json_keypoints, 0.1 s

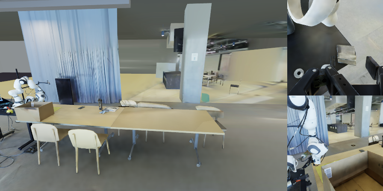R 199 285 96, -65 38 -66, 50 87 0, 56. Camera 2949 -2300 1130, -14 95 -27, 99 14 0
{"arm": {"points": [277.5, 240.2, 175.0, 180.5, 252.5, 95.8, 218.5, 318.2, 95.7]}}

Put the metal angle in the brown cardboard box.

{"arm": {"points": [264.7, 242.7, 168.8, 168.4, 255.5, 88.7, 207.2, 321.1, 88.8]}}
